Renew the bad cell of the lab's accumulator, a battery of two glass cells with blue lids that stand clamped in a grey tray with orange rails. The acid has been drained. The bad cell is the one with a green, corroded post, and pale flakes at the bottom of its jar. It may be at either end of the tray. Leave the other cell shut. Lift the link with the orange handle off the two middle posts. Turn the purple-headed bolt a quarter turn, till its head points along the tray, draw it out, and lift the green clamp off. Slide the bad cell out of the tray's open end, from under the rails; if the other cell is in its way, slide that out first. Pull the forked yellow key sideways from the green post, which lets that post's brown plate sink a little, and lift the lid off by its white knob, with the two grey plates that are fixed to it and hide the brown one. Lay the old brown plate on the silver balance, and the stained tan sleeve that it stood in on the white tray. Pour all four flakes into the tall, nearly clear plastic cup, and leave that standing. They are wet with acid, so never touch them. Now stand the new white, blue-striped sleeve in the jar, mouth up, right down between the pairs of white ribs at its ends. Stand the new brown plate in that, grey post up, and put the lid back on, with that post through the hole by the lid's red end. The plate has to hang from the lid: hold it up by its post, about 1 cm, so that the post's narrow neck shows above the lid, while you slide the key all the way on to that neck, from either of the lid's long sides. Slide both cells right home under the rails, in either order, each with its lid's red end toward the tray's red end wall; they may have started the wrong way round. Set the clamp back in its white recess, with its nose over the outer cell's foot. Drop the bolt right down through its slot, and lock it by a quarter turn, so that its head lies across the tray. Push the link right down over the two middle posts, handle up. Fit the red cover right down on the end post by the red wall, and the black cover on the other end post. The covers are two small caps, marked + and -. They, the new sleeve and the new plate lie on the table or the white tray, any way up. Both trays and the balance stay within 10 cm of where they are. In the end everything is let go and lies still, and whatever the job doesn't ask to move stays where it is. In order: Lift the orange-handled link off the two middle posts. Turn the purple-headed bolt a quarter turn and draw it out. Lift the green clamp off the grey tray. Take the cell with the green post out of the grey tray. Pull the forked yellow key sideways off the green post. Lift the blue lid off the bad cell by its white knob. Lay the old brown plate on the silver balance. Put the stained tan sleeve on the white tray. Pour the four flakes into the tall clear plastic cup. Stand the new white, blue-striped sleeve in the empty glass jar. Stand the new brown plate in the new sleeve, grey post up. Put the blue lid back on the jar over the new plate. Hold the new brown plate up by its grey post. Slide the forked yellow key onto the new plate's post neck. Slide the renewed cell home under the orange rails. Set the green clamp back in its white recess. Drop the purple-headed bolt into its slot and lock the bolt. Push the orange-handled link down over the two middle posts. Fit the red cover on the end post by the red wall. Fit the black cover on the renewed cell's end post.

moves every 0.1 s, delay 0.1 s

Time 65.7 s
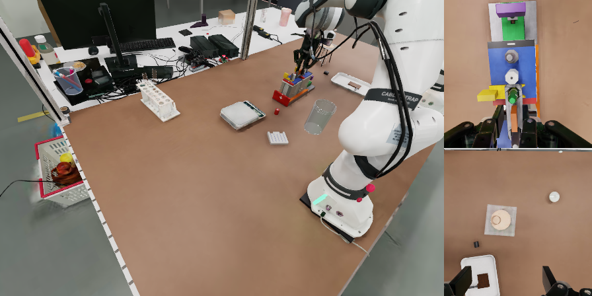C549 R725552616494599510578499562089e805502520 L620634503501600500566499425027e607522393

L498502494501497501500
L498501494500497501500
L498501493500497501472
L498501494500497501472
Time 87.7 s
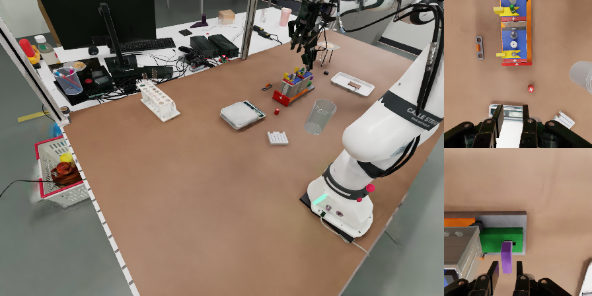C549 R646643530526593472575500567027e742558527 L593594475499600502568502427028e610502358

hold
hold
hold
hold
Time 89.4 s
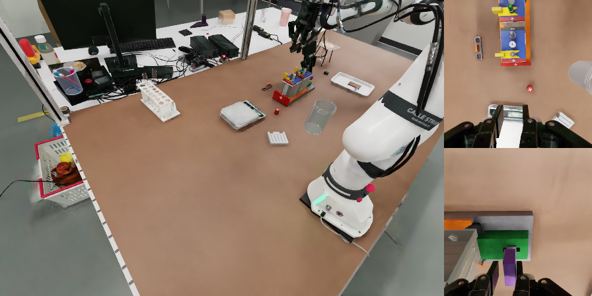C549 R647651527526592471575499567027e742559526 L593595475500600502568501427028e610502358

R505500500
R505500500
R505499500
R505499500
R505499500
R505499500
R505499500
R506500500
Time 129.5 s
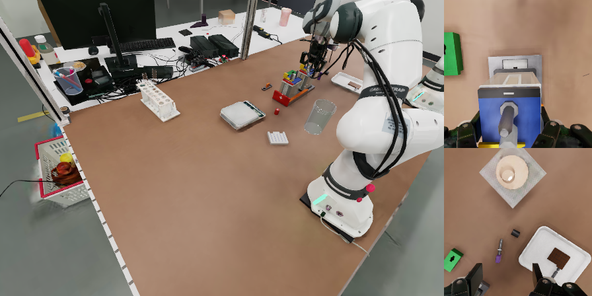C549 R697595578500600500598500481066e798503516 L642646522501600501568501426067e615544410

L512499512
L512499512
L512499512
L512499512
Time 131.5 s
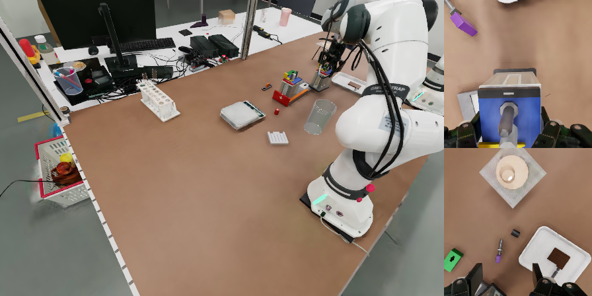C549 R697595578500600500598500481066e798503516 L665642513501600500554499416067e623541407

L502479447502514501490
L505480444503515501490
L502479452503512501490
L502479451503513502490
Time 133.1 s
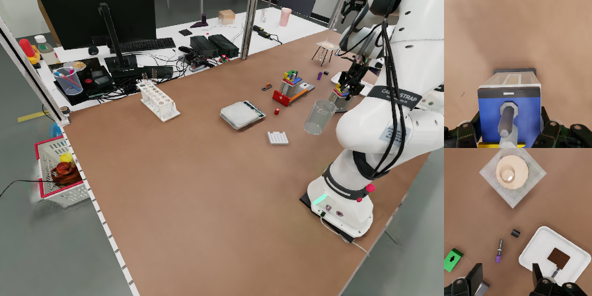C549 R697595578500600500598500481066e798503516 L675650473501600498522498402067e621520390

L493494499504503500490
L494493500503502500490
L494495500503502500490
L494498499503502501490
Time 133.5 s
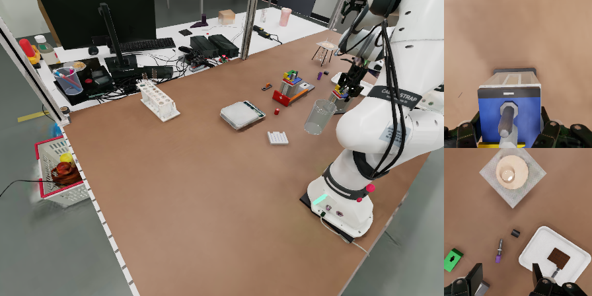C549 R697595578500600500598500481066e798503516 L675650473501600499521499402067e621520390

L494499499503502501490
L494499499503502500490
L494499498
L494499498
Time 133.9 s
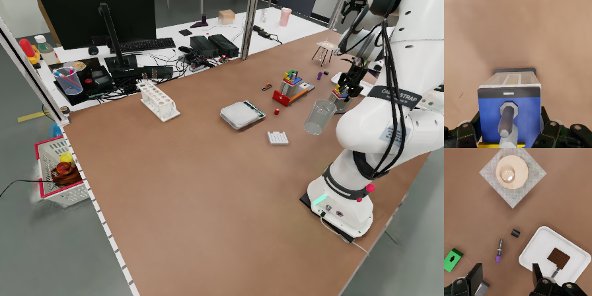C549 R697595578500600500598500481066e798503516 L675651474501600500521500402067e621520390

L494499498
L494499498
L494499498
L494499498
L494499498
L494499497
L494499497
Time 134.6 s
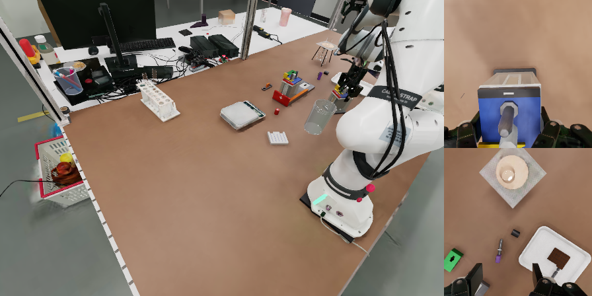C549 R697595578500600500598500481066e798503516 L675651474501600501520501402067e621519390

L494499497
L494499497
L494499497
L494499497
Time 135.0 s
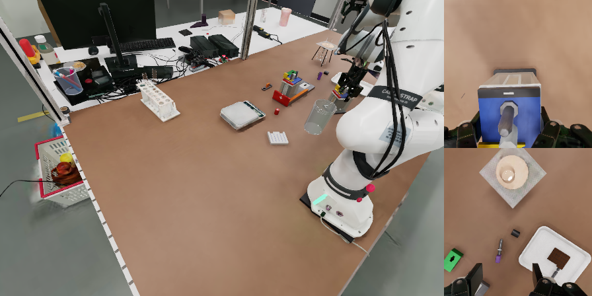C549 R697595578500600500598500481066e798503516 L675650474502600502520502402067e621519389

L495499498
L497499498
L498499498
L499499498
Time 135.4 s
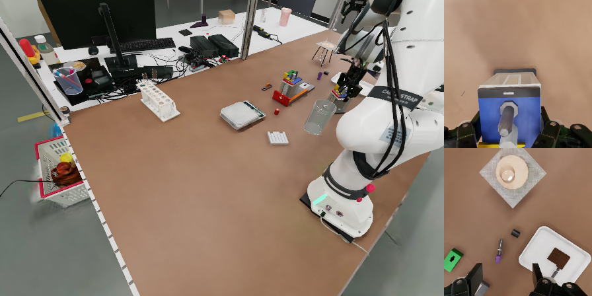C549 R697595578500600500598500481066e798503516 L674650474502600502520502402067e620519389

L499499498
L500500499499501501522
L501500499499501501522
L502500500499501501522
L504501500499500501515
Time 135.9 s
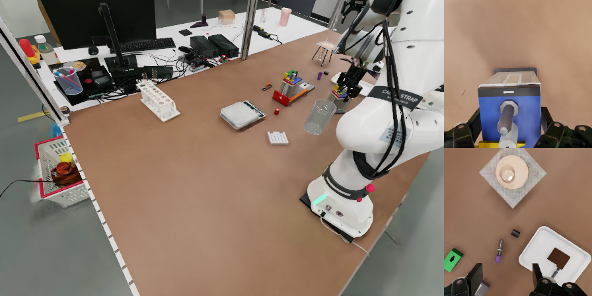C549 R697595578500600500598500481066e798503516 L673651474501600503519502402082e620519389

L506500500499500500507
L506500499
L506493499
L506485499
L506474499
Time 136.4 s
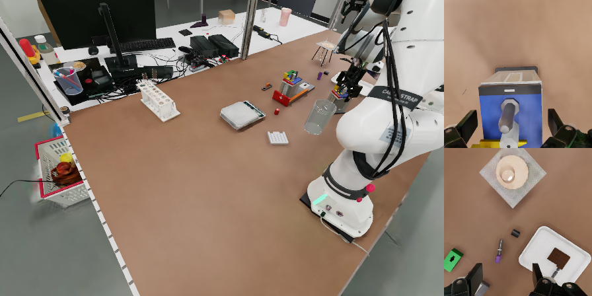C549 R697595578500600500598500481066e798503516 L673650474501600503519503402089e620518388

L506464498
L502455499497496500500
L500450501496494499500
L495449506496490499460
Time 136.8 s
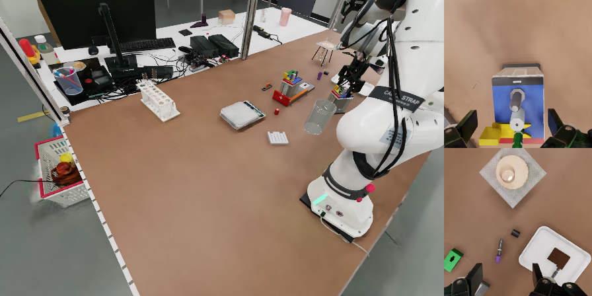C549 R697595578500600500598500481066e798503516 L672642476500600505520505402089e620515385

L491450509496487498460
L490457510496486498460
L491463511496485497460
L499476506496468497460
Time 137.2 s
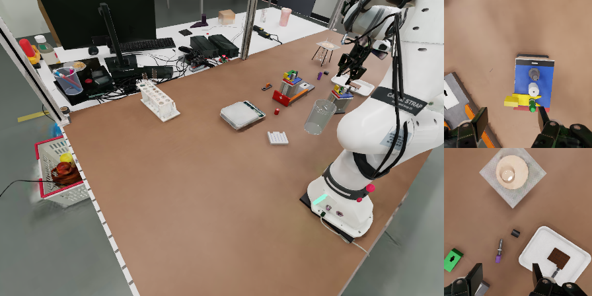C549 R697595578500600500598500481066e798503516 L665627480499600505531506405057e619512380

L506487501496452496468
L512494497496440496478
L515497495496435496487
L516497495496433496500
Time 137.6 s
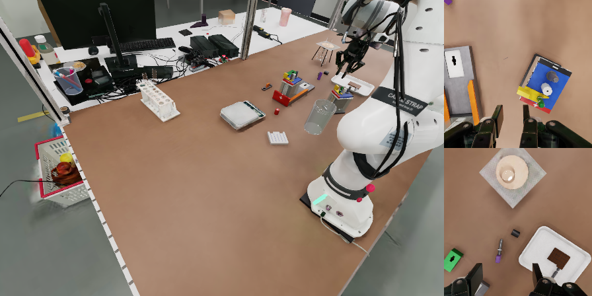C549 R697595578500600500598500481066e798503516 L663624482498600505574505433025e619511379

L515496496497432496500
L515496496497431496500
L514495496497431497500
L514501496497451497500
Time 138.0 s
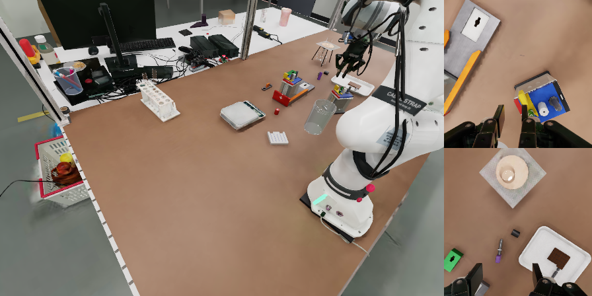C549 R697595578500600500598500481066e798503516 L664625482498600505599503487025e620511379

L515506496496471497500
L515509496496485497500
L515509497496492497500
L516511497496494497500
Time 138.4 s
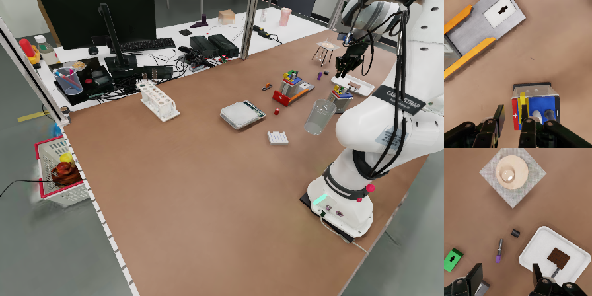C549 R697595578500600500598500481066e798503516 L664626482497600504599502517025e621512379

L516511497497496497500
L517512498497496497500
L517513499498497497500
L517514500498497497500
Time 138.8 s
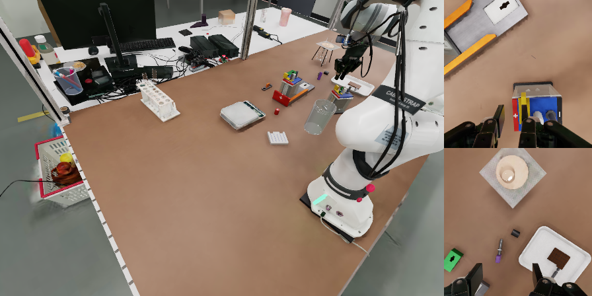C549 R697595578500600500598500481066e798503516 L664628481497600503598503518025e621512380

L516511500498497497500
L516508500498497497500
L516505501499497498500
L516504501499497498500
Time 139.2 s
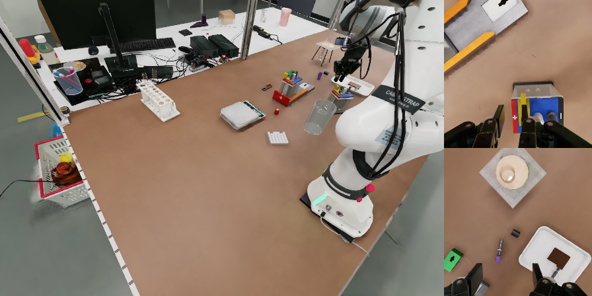C549 R697595578500600500598500481066e798503516 L664630481497600502598503518025e621513381

L516504501499497498500
L515504501499497498500
L515504501499497498500
L514503502499497497500
L514503501499497497500
L515504501499497498500
L515504501499497498500
L515504501499497498500
L515504501499497498500
L515504501499497498500
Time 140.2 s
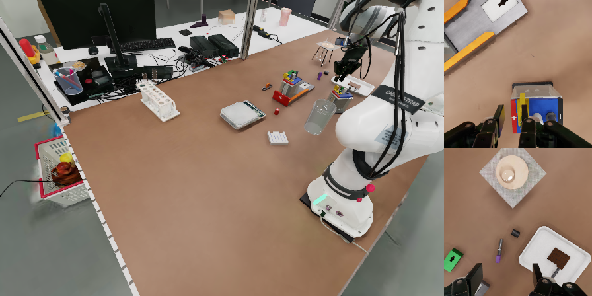C549 R697595578500600500598500481066e798503516 L664630481497600502598502518025e622513381

L514503501499498498500
L510502502499498498500
L506500503
L503499504
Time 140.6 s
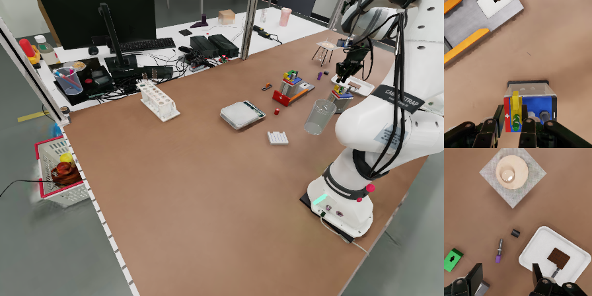C549 R697595578500600500598500481066e798503516 L667631480498600502598502520025e622513381

L503498504
L503498504
L503499503
L502500501
